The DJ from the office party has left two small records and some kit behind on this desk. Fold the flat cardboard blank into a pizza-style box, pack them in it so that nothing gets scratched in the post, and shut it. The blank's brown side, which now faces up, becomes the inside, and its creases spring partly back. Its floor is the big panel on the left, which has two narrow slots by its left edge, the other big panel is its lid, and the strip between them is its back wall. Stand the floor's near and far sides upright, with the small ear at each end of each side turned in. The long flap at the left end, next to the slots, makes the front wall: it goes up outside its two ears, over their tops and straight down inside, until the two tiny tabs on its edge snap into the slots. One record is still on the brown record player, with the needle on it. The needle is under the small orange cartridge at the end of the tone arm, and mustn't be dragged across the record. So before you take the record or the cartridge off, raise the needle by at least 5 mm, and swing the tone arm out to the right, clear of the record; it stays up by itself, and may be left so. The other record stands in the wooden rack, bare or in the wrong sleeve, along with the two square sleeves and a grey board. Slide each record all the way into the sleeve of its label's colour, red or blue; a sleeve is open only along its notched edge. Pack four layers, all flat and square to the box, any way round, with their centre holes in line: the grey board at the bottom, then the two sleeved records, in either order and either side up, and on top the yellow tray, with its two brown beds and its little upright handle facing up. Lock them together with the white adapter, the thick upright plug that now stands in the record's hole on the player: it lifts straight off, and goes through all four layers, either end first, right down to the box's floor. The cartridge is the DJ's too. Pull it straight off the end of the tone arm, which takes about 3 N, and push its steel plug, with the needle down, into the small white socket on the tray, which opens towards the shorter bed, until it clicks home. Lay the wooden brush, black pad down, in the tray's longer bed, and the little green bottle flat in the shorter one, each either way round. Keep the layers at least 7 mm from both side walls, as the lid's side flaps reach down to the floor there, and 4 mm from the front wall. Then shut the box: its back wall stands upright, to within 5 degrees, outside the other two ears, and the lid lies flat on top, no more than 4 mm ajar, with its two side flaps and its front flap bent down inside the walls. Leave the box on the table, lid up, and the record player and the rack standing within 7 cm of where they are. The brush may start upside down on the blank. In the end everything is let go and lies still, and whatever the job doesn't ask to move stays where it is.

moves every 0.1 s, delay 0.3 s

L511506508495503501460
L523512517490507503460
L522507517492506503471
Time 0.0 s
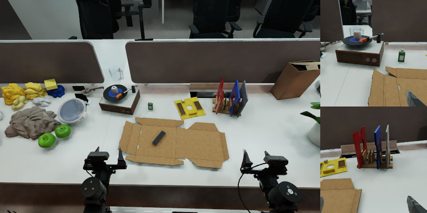C549 R598664331504510599599514495086 L443664333504501600600497496086

L522501518495506504490
L524503520493506504500
L522503517494506504500
L522503518494507503500
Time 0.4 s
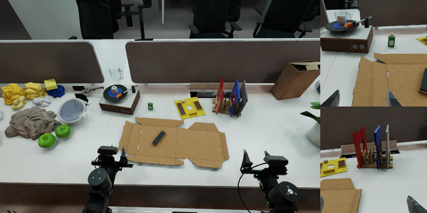C549 R598664331504510599599514495086 L450671337512516598599498488045

L524506520492507504500
L523505518493507503500
L524505518493507503500
L526508520491508503500
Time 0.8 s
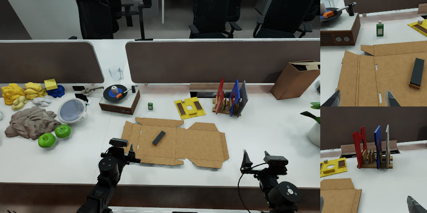C549 R598664331504510599599514495086 L459675343519529594598500480044

L524507518492508503500
L525510516491508503500
L527512518489509504500
L524510516490508504500
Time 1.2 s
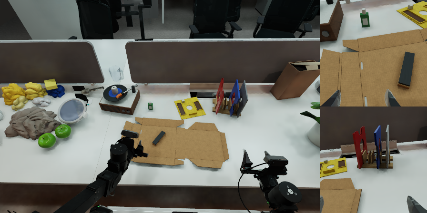C549 R598664331504510599599514495086 L468679350526542587596501471044

L524511515490508504500
L527514517489509504500
L524512515490508503500
L523512514490508503500
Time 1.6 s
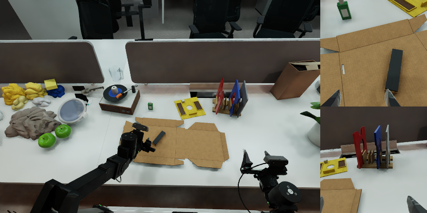C549 R598664331504510599599514495086 L476683356532554578592501462044

L522512514490508503500
L522512513490508503500
L514508507494505502500
L510508505495505502500
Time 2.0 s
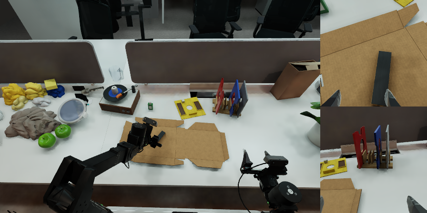C549 R598664331504510599599514495086 L485688363536565567589498454044

L508509505495505502500
L508509505495505502500
L506507504496504501500
L505505503497503501500
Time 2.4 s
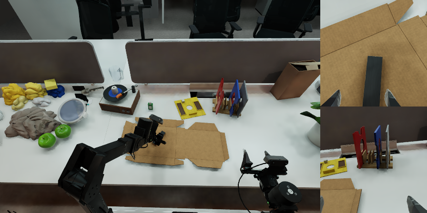C549 R598664331504510599599514495086 L490692366538572558586497448044

L505504503497503501500
L504504503497503501500
L504504503497503500500
L504504502498503500500
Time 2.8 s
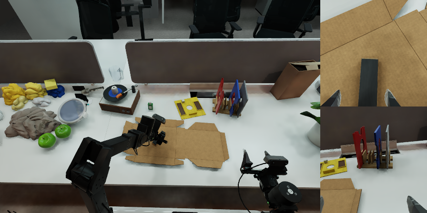C549 R598664331504510599599514495086 L492696367539576552584495446044

L504501501
L502499501
L501498501
L501498500
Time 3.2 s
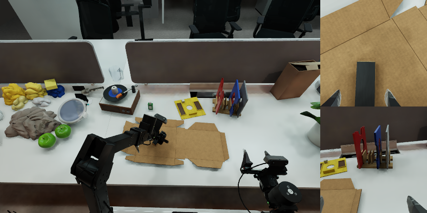C549 R598664331504510599599514495086 L494698368539578549582494444044

L501497500
L501497500
L501498500
L501498500
L500498500
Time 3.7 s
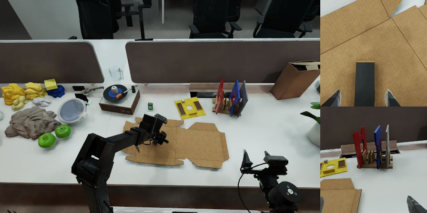C549 R598664331504510599599514495086 L494698368540578548582494443044

hold
R489500504498498508460 L501505503
R478500509496495515460 L503512506
R473496511496495520473 L504518508
R474492512498496522492 L504519508
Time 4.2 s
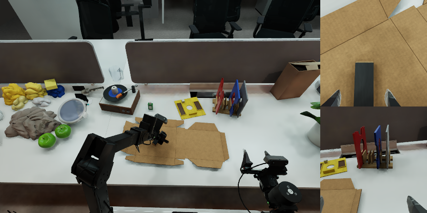C549 R597665331503511599599515496080 L494698368540578548582494442044

R474492512498496523500 L503513507
R474492512497495523500 L502508506
R473491513497495523500 L502504504
R472492513497495523500 L501502503
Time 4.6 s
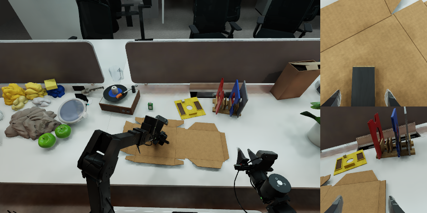C549 R586667335491519598594535501047 L495704370540578548582494443044

R471492512497494523500 L501501502501499500460
R471491512497494523500 L500501501501499500460
R470491512497494523500 L499491501500499500469
R469492512497494523500 L499480501500499500475
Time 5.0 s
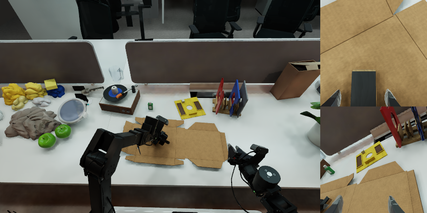C549 R575667339480522595581558504047 L496705371540578548582494442038

R470492512497494524500 L500474500498497493475
R470491512497493524500 L500474500496495486475
R470491512497493523500 L504480499493494481490
R469491511496493523500 L509480499492494480490
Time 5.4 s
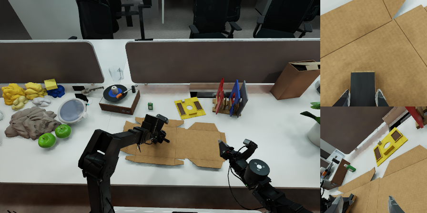C549 R564668343467522592563578504047 L496701371541577548582493443026

R469492511496493523500 L514480499493494479490
R470492512496493523500 L517480499493494479490
R470492512496493523500 L518481499494493478490
R470491512496493523500 L518482499494493478490
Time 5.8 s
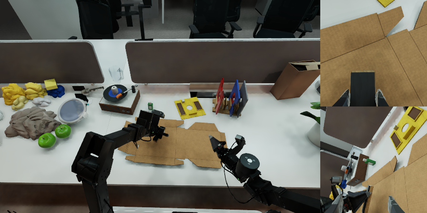C549 R552667348455518587540592502047 L498694371553571546582472450026

R473492515496493523500 L519482500494494478490
R475492518496493523500 L520481501494494479490
R485493512498496516500 L520481500493494479490
R494493504500498508500 L519483500493494478490
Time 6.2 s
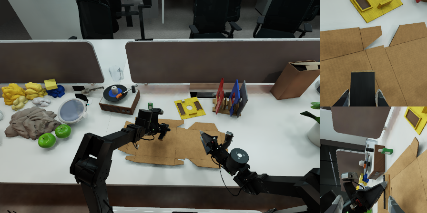C549 R541666353444511582514599497047 L505688370566560546576448460025

R499494500501499503500 L520483500494494478490
R500496500 L520483500494494478490
R500496500 L520483500493494478490
R499496500 L519484500493494478490
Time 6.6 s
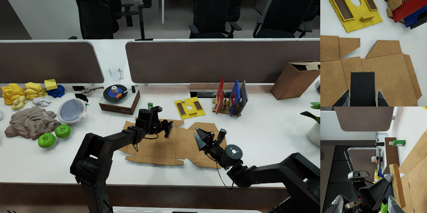C549 R536665356440504580499600494047 L512682370575546548563428471025

R499497500 L519483501493494479490
R500498500 L519483500494494479490
L518482501494494478490
L517483502494493478490
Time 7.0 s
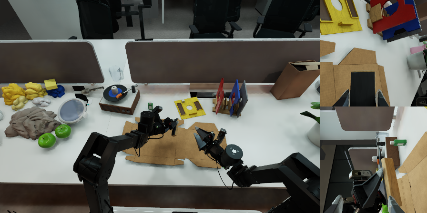C549 R536665356440503580498600494047 L520677370581530551544412482025

L515484502494493480490
L513485501495494483490
L510488502496495485490
L505492502497497490490
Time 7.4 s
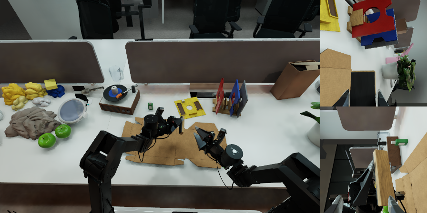C549 R535664356439503579498600495047 L528671370583514555522403492025

L504494501498497492490
L505493501498497493490
L506493500498497492490
L506493501498497491490
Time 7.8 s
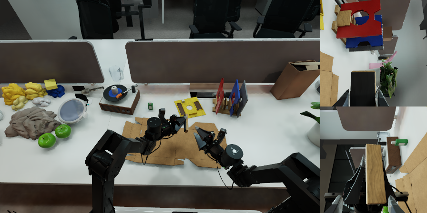C549 R535664356439503579498600495047 L532667370581504558507400497025

L505492502498497491490
L504493501499498493490
L502494501500498496490
L501496501
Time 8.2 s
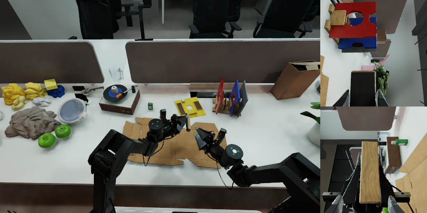C549 R536664356439503579498600495047 L534666370580500560499400501025

L500497501
L500497501
L500498501
L500498501
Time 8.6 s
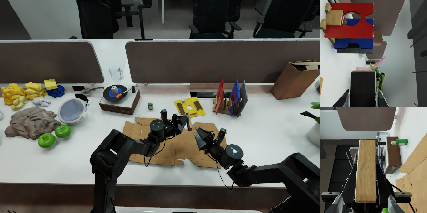C549 R536664356439503579498600495047 L535665370579498562496400502025

L500498500
hold
hold
hold
hold
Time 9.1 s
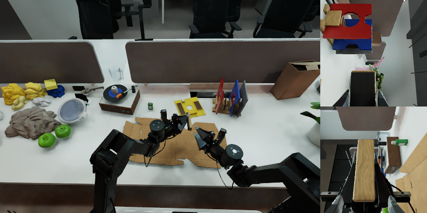C549 R536664356439503579498600495047 L535664371578497562495400501025

hold
R493499508500500501500
R487498517500500503500
R485497520
R487497518
R492499512
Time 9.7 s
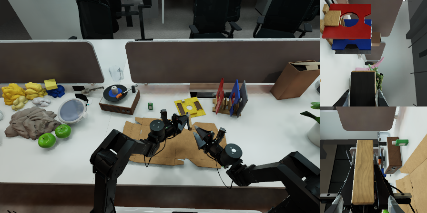C549 R534664358439502579497600495047 L535664371578496562494400501025

R495502508
R497503504
R499502503
R500502501499501499460
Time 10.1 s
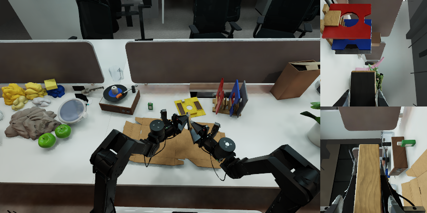C549 R530663364439500579495600496047 L535664371578496562494400501025

R500501501499501500460
R500501501500501500467
R500501501500501500475
R500500501500501500475
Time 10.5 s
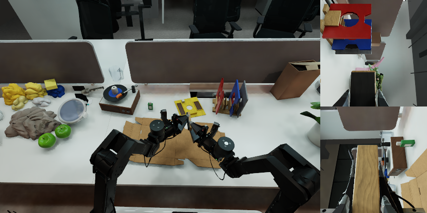C549 R529663365439501579495600495030 L535664370578496562494400501025

R500500501500501500475
L500500500500500500519
L500500500500500500519
L501500500500501500516
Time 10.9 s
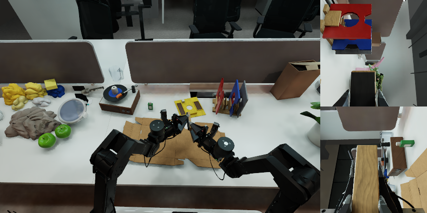C549 R529663365439501579495600495026 L535664370578496562495400501025

hold
hold
hold
hold
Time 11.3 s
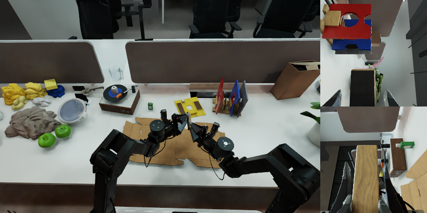C549 R530663365440501580495600495026 L535664370578496562494400501042

L491501494
L483501488
L479499483
L478494484
R499505510501499492490 L482498485505503505487
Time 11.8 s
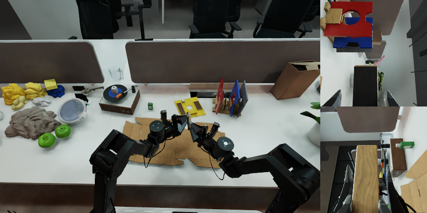C549 R530663365440501580495600495026 L534665369579497561495400502042

R499510519502498485490 L485502487508506512487
R500514525503498479490 L488506487511508517492
R499516525502498478490 L489509486511509519500
R499516524502497477490 L488511486511509520500
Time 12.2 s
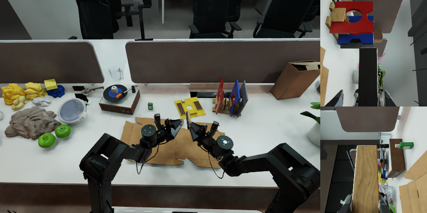C549 R529664367439503579499600496026 L526665363580498560498400499035

R499517524503497477490 L488511487510509520500
R500517524503497477490 L488511487510509519500
R500516525503497478490 L488512486510509519500
R501510515502498486490 L492508490507506513500
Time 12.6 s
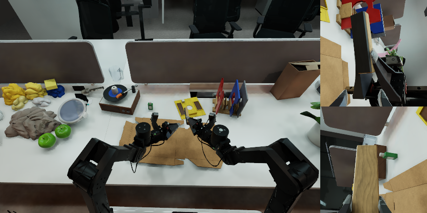C549 R529669377439516578525597499026 L521668359585509551519403486031

R501510513501499487490 L493508491506505512500
R500509514502499487490 L492508491506506512500
R501508516502499486490 L492507491506506512500
R502506510501500490490 L495504494504504507500
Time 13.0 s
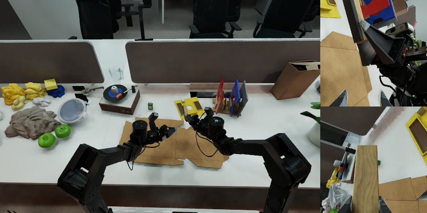C549 R530674385442528576546589502026 L516671356587520545535410474031

R502505508501500492490 L496503495504503506500
R502505508501500493490 L496502495504503506500
R502504509501500493490 L495502495504504506500
R503503509501500493490 L496503496503503506500
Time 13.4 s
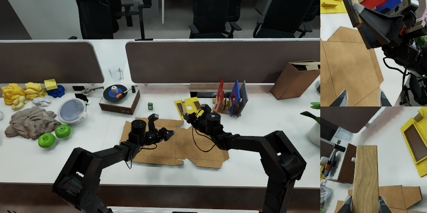C549 R529677389444534575557582505026 L514673353586527542543416467031

R503503509502500493490 L496502496503503506500
R503504509502500493490 L496502495504503506500
R502504507501501494490 L496502496503503505500
R502502505501501496490 L497501498502501503500
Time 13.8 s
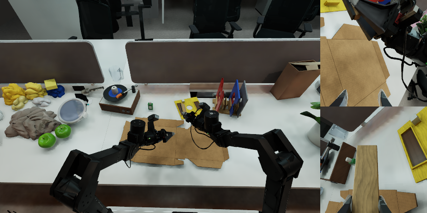C549 R529679391446538575563578506026 L512674352586532540547420462031

R502500503
R502499501
R502498501
R501498501
